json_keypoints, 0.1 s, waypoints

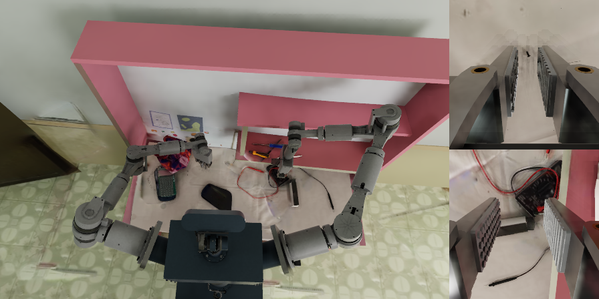R 367 -277 239, 12 -2 -99, 99 -11 12, 34. L 471 98 36, 1 -1 -100, -43 -90 0, 15. Camera -163 -26 1438, 47 1 -89, 3 -100 0
{"right": {"points": [353.0, -274.2, 358.6, 340.7, -274.2, 236.3, 393.6, -279.9, 242.7]}, "left": {"points": [469.1, 98.5, 155.8, 463.3, 81.8, 35.8, 478.3, 113.4, 35.8]}}

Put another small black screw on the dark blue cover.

{"right": {"points": [352.9, -273.7, 359.4, 339.3, -273.5, 237.0, 394.5, -279.4, 243.6]}, "left": {"points": [469.9, 98.9, 135.2, 463.0, 81.8, 15.3, 478.6, 114.4, 15.2]}}
